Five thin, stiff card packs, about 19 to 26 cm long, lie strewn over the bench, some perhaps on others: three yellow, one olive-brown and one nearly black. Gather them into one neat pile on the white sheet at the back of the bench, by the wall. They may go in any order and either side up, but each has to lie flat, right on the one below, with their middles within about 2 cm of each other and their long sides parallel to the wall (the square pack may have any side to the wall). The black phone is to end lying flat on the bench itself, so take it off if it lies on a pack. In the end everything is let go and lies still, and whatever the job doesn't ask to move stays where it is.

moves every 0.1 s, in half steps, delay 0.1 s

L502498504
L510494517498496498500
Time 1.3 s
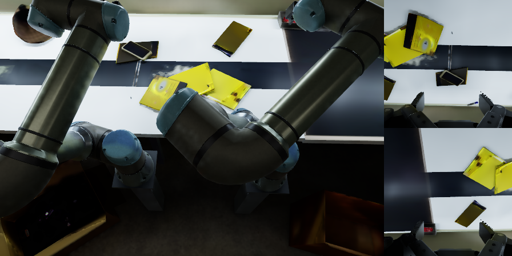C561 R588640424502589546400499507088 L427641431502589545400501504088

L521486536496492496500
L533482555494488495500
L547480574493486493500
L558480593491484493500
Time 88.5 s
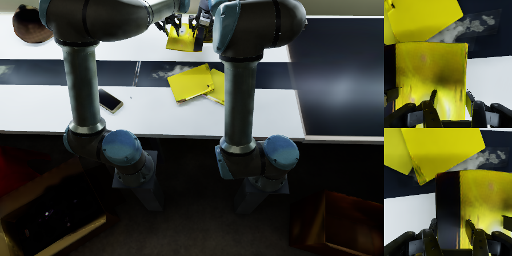C561 R505715496478598503403478513049 L475714500521598497403522513049

R506510524500498502500 L518506521
R509512529 L520508526500496498500
R507512530500496502500 L520508526
R507512530 L520508524500496498500
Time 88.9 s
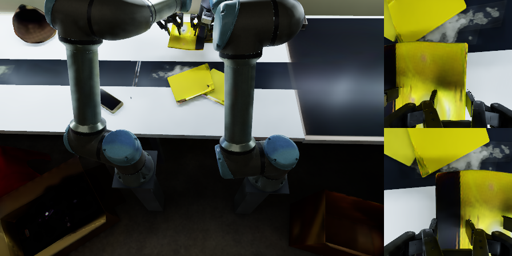C561 R507716501478597503403478512049 L477716505522598497403522511049

R504510524 L518506519
R506510522500496500500 L518506521
R506510524 L520508522500498500500
R506512528 L520510526
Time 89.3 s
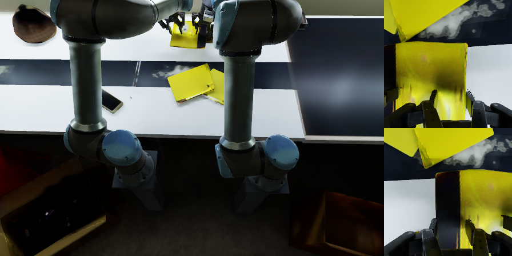C561 R508718505478598503403478510049 L479717508522598497403522509049

R506514528498498502500 L520510524
R506514528 L520508524500498498500
R504512522500496502500 L518506519
R504512522 L518508519
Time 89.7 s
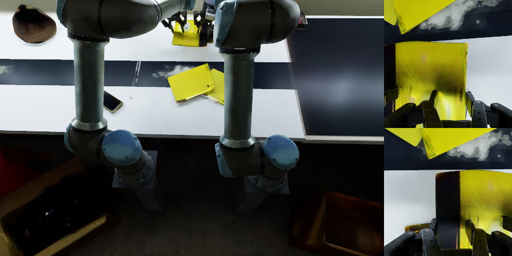C561 R511720511478598502403478508049 L481720513522598498403522507049

R506514524 L518510523
R506516528498498500500 L520512524500498498500
R506516528 L520512524
R506516528500496500500 L520510524
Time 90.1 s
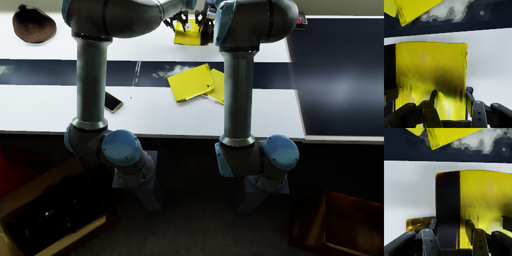C561 R512722515478598501403478507049 L482722517522598498403522507049

R506512522 L520508520
R506514520 L518510519500498500500
R506516522 L520512520
R506518526 L520514524
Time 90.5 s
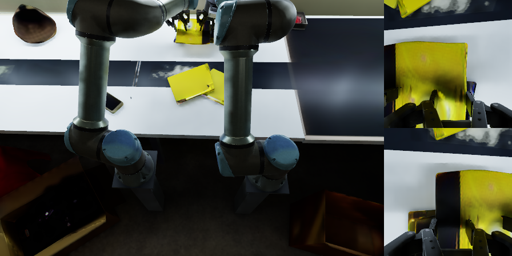C561 R514724519478598502403478506049 L484724521522598498403522505049

R506518526498498502500 L520514524
R506518526 L520514522
R504516522 L518510519500498498500
R504516520 L518512519
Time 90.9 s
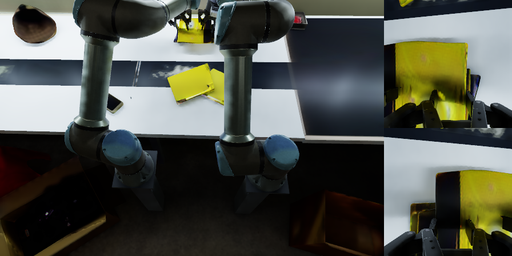C561 R516727524478598501403478505049 L486727525522598499403522505049

R504518520 L518514521
R504522524 L518516525
R504520520 L518514521
R504520520 L518516519
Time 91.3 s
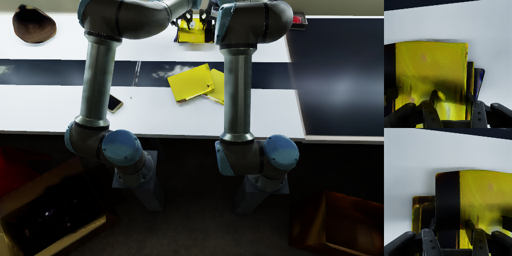C561 R518730528478598501403478505049 L488730529522598499403522504049

R504520518 L517518517
R501522516 L515518515
R501520512 L515516513
R499518508 L513512509
